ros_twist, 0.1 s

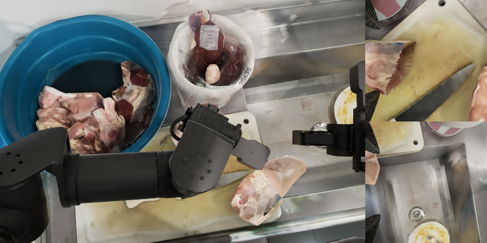R 306 -282 163, 30 -6 -95, -19 -98 1, 95. L 369 -21 58, 17 5 -98, -80 59 -11, 95. Camera 167 42 854, 30 -5 -95, -17 -99 0

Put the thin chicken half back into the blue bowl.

right_twist: {linear: {x: 0.000, y: 0.000, z: 0.000}, angular: {x: 0.00, y: 0.00, z: 0.00}}
right_gripper: {position: 0.095}
left_twist: {linear: {x: 0.009, y: 0.005, z: -0.036}, angular: {x: 0.00, y: 0.00, z: 0.00}}
left_gripper: {position: 0.094}
